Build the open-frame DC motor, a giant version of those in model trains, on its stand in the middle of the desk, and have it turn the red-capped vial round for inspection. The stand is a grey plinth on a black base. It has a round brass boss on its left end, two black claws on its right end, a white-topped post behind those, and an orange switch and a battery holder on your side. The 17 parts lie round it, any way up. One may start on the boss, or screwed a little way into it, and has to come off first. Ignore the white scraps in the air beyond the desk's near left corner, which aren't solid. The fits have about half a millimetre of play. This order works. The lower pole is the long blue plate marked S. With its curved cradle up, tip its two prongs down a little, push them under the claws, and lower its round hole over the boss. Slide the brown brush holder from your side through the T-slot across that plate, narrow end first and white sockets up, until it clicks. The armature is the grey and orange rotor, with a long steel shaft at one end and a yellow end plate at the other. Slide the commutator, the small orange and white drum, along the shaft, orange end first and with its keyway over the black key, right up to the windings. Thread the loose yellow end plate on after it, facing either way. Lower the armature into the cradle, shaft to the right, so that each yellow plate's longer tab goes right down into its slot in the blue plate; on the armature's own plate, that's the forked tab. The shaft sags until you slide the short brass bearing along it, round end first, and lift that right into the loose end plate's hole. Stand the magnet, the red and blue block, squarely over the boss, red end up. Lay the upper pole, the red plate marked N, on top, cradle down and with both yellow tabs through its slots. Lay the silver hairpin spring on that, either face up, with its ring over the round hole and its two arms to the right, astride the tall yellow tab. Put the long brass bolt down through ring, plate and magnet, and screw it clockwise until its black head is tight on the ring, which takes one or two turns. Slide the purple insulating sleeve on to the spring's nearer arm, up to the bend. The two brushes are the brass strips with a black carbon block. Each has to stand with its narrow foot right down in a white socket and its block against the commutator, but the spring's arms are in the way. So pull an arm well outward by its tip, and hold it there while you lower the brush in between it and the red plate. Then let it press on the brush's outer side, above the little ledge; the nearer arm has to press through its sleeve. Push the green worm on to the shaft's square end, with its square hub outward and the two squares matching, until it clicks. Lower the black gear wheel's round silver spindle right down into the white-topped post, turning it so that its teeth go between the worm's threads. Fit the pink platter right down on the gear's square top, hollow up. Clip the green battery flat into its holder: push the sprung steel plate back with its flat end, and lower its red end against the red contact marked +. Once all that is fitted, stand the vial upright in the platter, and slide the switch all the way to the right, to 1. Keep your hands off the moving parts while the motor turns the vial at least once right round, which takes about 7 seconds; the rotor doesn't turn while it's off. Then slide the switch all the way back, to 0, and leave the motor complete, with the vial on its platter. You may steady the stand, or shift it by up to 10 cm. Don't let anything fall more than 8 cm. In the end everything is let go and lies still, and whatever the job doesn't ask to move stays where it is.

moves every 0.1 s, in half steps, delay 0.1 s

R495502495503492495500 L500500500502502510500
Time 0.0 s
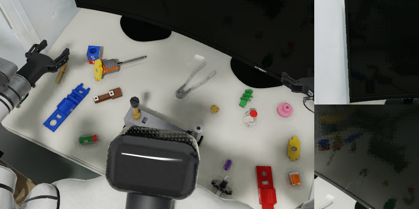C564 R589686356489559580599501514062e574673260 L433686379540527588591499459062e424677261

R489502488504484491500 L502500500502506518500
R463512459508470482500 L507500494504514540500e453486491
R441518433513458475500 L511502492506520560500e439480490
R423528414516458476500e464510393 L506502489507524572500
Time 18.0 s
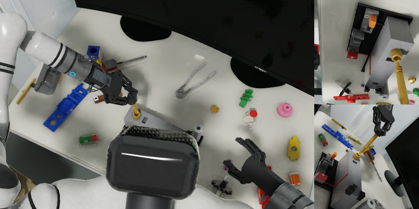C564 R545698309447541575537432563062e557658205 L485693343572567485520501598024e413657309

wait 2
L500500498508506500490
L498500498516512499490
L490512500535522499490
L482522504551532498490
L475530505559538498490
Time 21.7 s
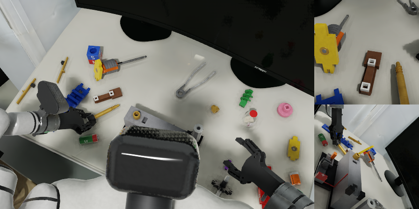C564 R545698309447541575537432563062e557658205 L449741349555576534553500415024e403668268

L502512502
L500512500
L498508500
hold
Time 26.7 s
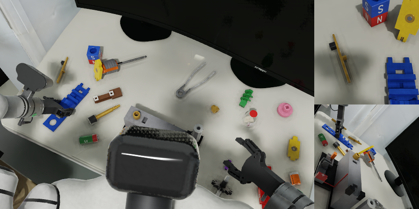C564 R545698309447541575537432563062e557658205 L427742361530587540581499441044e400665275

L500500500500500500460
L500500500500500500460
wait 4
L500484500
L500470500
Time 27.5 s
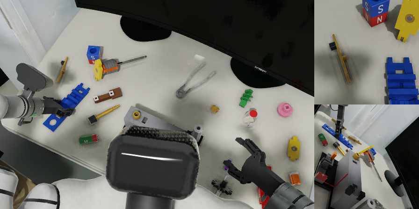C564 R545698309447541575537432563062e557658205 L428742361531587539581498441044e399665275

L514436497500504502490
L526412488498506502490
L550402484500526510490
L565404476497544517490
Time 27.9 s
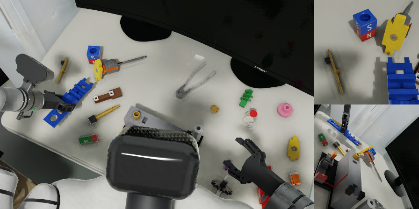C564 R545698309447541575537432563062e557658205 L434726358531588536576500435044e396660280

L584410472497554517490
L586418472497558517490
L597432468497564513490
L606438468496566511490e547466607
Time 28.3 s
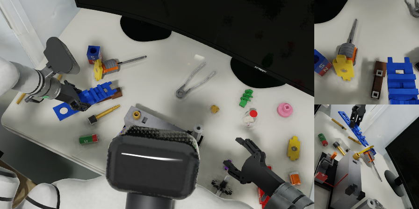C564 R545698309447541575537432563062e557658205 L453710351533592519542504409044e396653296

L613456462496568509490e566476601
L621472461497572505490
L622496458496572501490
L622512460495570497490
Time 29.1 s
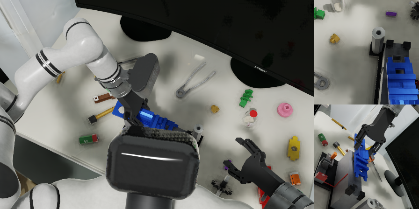C564 R545698309447541575537432563062e557658205 L494714336533593487463500407044e422649319

L513516495
L504504497
hold
hold
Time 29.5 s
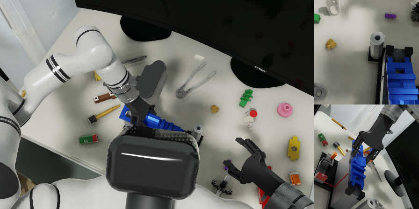C564 R545698309447541575537432563062e557658205 L495716336533594487462500407044e425651319

L504506499498500498490
L505512497497500496490
L509508494
L509504494
L505500495
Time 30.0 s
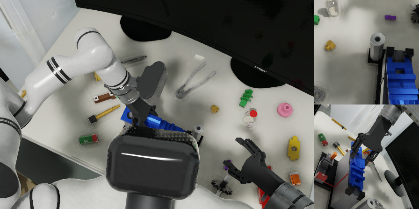C564 R545698309447541575537432563062e557658205 L496718335534593486463500407044e425652318

L501500494
L502500498500504500490
L505502503498508500490
L509500504498510500490
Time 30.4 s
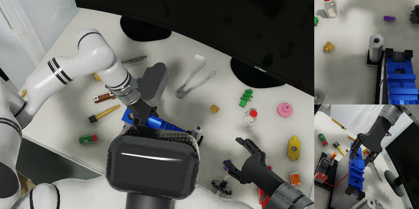C564 R545698309447541575537432563062e557658205 L497718335534593485460500408044e426652319

L511498504500510500490
L513500501500510500490
L515500501500510498490
L512500500500506498490
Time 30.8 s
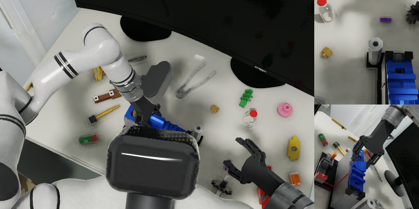C564 R545698309447541575537432563062e557658205 L499718336533593482454500411044e429650320

L506500499
hold
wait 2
L500504500497500495490
L498508500494500491490
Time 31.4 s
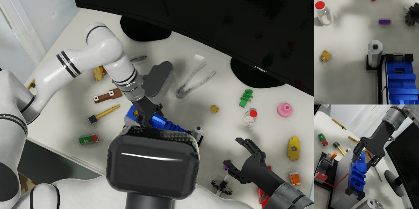C564 R545698309447541575537432563062e557658205 L500718336534592481453500412044e429651320

L496510501494498489490
L498510500494500489490
L496514501494498489490
L496518501494498491490
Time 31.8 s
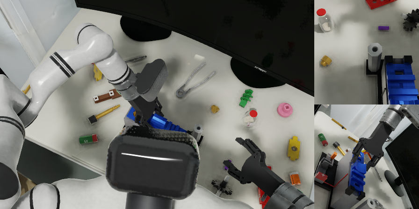C564 R545698309447541575537432563062e557658205 L500719336542588477453500412044e427652319

L500500500500500500490
L500500500500500500490
L504486499
L502488500
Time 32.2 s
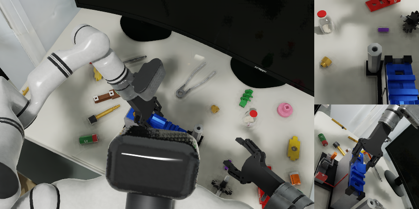C564 R545698309447541575537432563062e557658205 L499719336543587476452500412044e427652319

L502490500
L502494498
L502496498
L502496498
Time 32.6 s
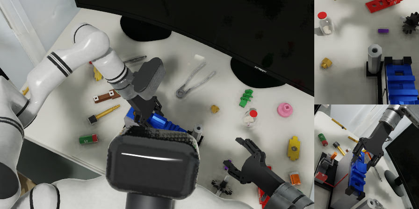C564 R545698309447541575537432563062e557658205 L500718336543587476452500412044e427652319

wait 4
L502498498500500502490
L502498498501498504490
hold
hold
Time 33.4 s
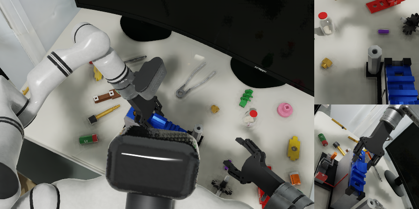C564 R545698309447541575537432563062e557658205 L500718336542588477453499412044e427652319

hold
hold
L498506500499500494490
L496512503496500489490
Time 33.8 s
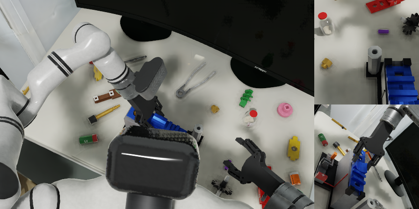C564 R545698309447541575537432563062e557658205 L500718336543587477452501412044e426652319

L496510501494496491490
L498508500494496493490
L498510500496500491490
L498512500494498491490
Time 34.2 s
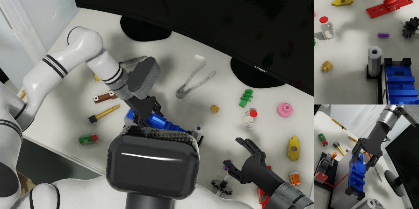C564 R545698309447541575537432563062e557658205 L499720336550583474452501412044e425654317

L500514500494498491490
L500510500497498495490
L500506500
L500504500
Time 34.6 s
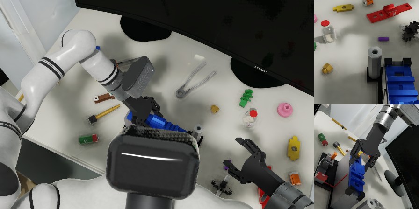C564 R545698309447541575537432563062e557658205 L499721336553580472453501412044e425655316

L500504500
L500504500
L500504500
L500504500
L500504500
L500504500
L500504500
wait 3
L500504500498500500514
L500504500498500500507
L500502500500500500506
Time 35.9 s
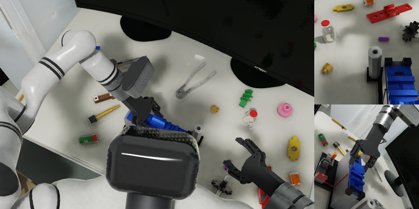C564 R545698309447541575537432563062e557658205 L500721336554579471453500412052e425655316

L496502501
L494502501
L496502503
L496502503
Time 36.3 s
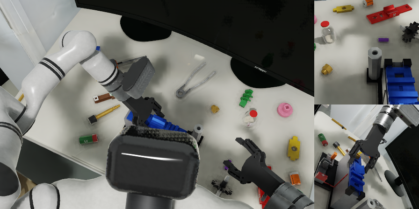C564 R545698309447541575537432563062e557658205 L500721336554579472453500412052e425655316

hold
hold
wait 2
L493488504
L485476507
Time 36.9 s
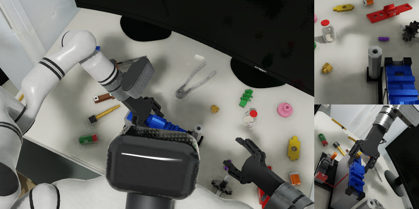C564 R545698309447541575537432563062e557658205 L499721336553580472453500412052e424654316

L464458522500496502500
L442446535499494504500
L417470554500474518500
L405498565500456531500
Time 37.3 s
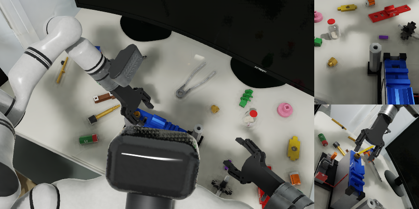C564 R545698309447541575537432563062e557658205 L488713343551582476461497408052e419650318

L400518568503448532495
L400524568505446532495
L401530565504444530494
L405530565508442527500
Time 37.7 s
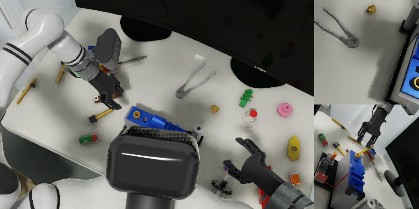C564 R545698309447541575537432563062e557658205 L468717357537593495502494400046e412647316

L416538558509448523500
L425544552508454519500
L454540532504472509500
L480536514502492502500
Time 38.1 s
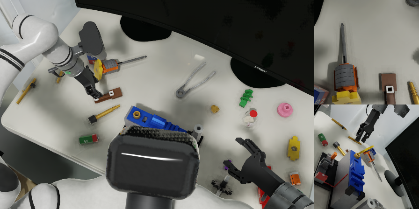C564 R545698309447541575537432563062e557658205 L453724368523597510533501406045e409648314

L498522502
L502508498
L504502499
hold
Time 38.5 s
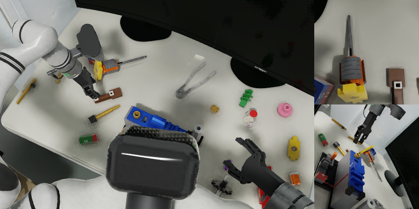C564 R545698309447541575537432563062e557658205 L453727368523597510534502406045e409649313

hold
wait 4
L520514506
L537524513498498500500
L544524513
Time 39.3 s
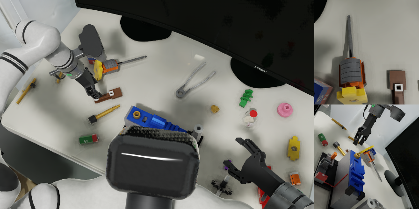C564 R545698309447541575537432563062e557658205 L456730369523597509534501406045e411650314

L526512509
L520510506
L518512507
L522512506
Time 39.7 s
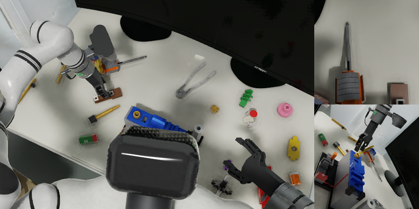C564 R545698309447541575537432563062e557658205 L461732371523597509535501406045e417650317

L518510507
L513508505
L513508505498500500500
L511508504
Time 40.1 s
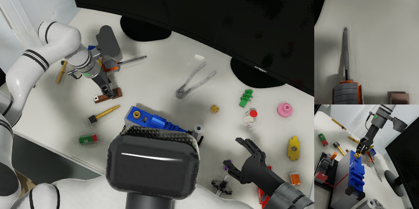C564 R545698309447541575537432563062e557658205 L464735372523597509535500406045e420650318

L515506505
L511506502
L504502501
hold
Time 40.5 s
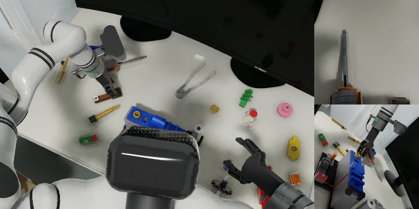C564 R545698309447541575537432563062e557658205 L466735372524597508535500406045e423650319

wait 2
L502514502
L505524503
L508526500
L508518500
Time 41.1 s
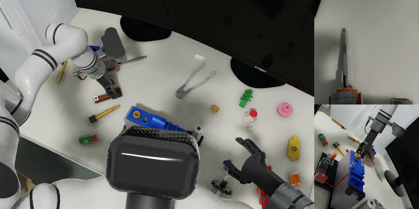C564 R545698309447541575537432563062e557658205 L467739373523597508535500406045e424651319

L506514501
L504514501
L504514501
L504514501
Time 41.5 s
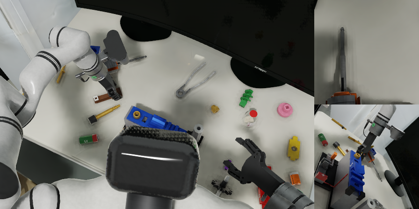C564 R545698309447541575537432563062e557658205 L467742373523597508535500406045e426652319

L504514501
L504508499
L504502499
hold
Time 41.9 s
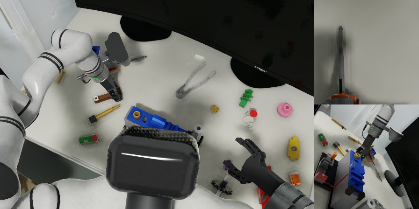C564 R545698309447541575537432563062e557658205 L468744373523597508535500406045e428652319

hold
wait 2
L500500500500500500460
L500500500500500500460
L500500500500500500468
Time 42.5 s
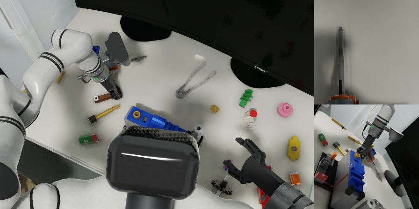C564 R545698309447541575537432563062e557658205 L468744373523597508534500406030e428652319

L500500500500500500470
L500500500500500500470
L500500500500500500470
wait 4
L500486500
L500470500
L501442487500504502490
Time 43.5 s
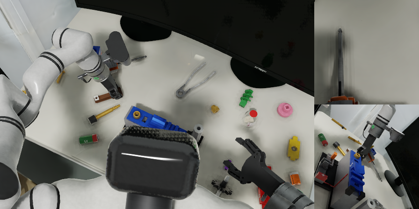C564 R545698309447541575537432563062e557658205 L469741373524597508534500406030e426651319

L503424473500506502490
L510418451504540509490
L512420430506570517490
L525426421503580516490
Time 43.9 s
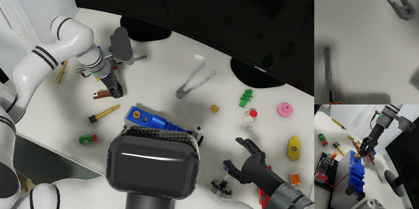C564 R545698309447541575537432563062e557658205 L473725363519598504507503400030e422648320

L523436422503580514490
L524448419500582512490
L526456419500582512490
L528464419498582511490
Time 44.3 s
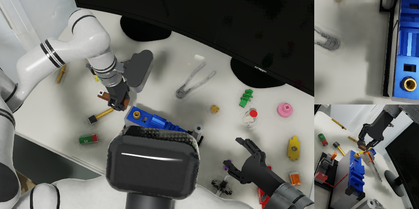C564 R545698309447541575537432563062e557658205 L478714346510599497449502414030e425642324

L530470416495584507490
L532480416493584506490
L531486414493582504490
L531494414490582502490
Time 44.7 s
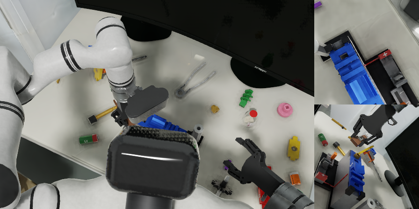C564 R545698309447541575537432563062e557658205 L484709329501599489409497459030e433639327

L532502416488584500490
L534512417485582499490
L534520417484580499490
L534532428483572497490
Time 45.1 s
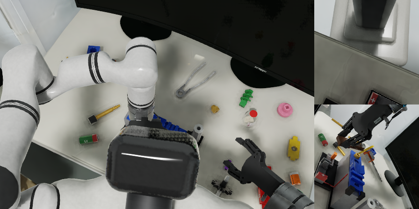C564 R545698309447541575537432563062e557658205 L490712313492598481402496520030e444640327

L536542435483566495490
L529538463491536498490
L523532485498510498490
L510518498
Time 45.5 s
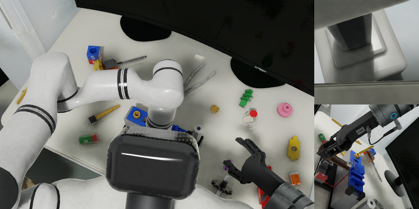C564 R545698309447541575537432563062e557658205 L496719305488597477412500547030e453642324

L502506498
L500500500
hold
L504502507498498502490
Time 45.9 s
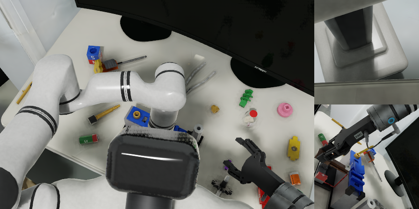C564 R545698309447541575537432563062e557658205 L496720305488597477412500547030e454643324

L507502513
L508500511
L508500509
L508500509
